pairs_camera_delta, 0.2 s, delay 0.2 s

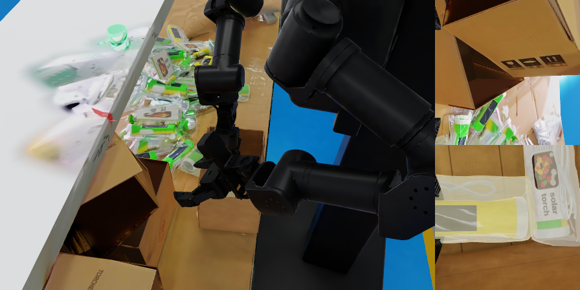R 19 82 1264, -4 77 64, -98 -17 14, 40. L -96 92 1007, -72 8 69, 47 -67 57, 95. Camera 1082, 0 -65 -76

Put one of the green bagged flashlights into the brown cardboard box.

R: position x=+2 y=+15 z=+16 rotation rx=+0.0 ry=+0.2 rz=-0.3 grip=-40 | L: position x=+0 y=+0 z=+0 rotation rx=-0.1 ry=+0.0 rz=+0.0
